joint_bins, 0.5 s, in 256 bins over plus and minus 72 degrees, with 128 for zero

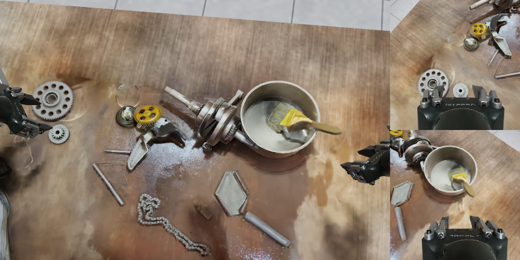R joints -124 -18 63 117 76 -41 -7, 412 -276 170, 29 25 -92, 72 -69 4, 43. L joints 115 -2 -53 -109 -44 36 30, 409 367 128, 33 -25 -91, -77 -63 -11, 60. Camera 99 -18 1032, 35 6 -94, 18 -98 0

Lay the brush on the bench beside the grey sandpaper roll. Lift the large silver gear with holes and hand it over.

122 78 121 91 126 132 90 104 163 197 128 175 114 102 149 150
